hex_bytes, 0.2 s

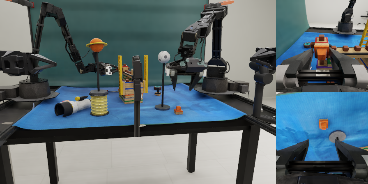R 182 157 763, -1 97 24, -100 -1 -2, 55. L -104 113 1097, 95 -2 31, 31 0 -95, 31. Camera 274, 0 22 98, 100 0 0

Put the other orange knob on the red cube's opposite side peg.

81880A89D7FA8067DB009800800800800800800A67
